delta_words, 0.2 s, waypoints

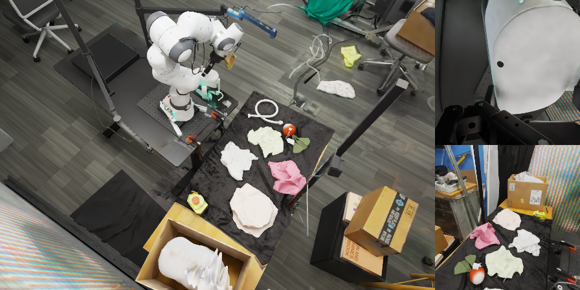R -76 1292 1146, -55 82 -15, -22 -31 -92, 88. Camera 1508, 0 89 45, 100 0 0

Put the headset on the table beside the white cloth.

R right 3 down 5 near 10 tipaway 2 ccw 1 tipright 1 open 1
